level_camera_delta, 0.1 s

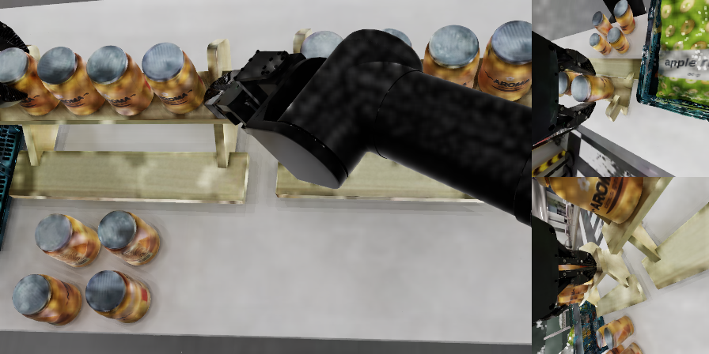R -200 701 403, -56 69 46, -63 0 -78, 0. L -479 660 439, 34 94 3, -11 1 99, 65. Camera 853, -18 92 36, 98 19 0

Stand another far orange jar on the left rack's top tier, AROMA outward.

R503511494498500498500 L500501499500500500513
